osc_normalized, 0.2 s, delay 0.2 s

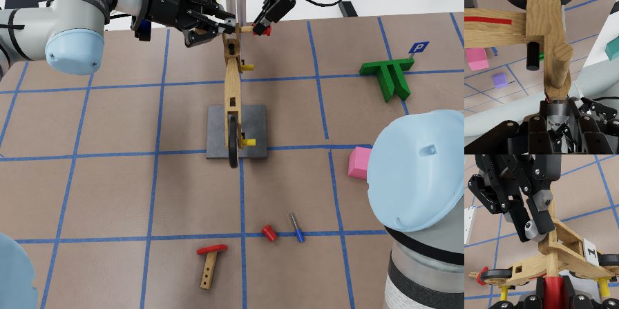R 683 -55 322, -32 62 -72, 91 -1 -42, 22. L 673 9 342, 13 -83 -54, 95 -5 31, 24. Camera 179 -17 801, 41 4 -91, -2 -100 -6

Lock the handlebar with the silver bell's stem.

[-0.002, 0.002, 0.001, 0.000, 0.000, 0.000, 1.00, -0.003, 0.009, 0.003, 0.000, 0.000, 0.000, -0.06]
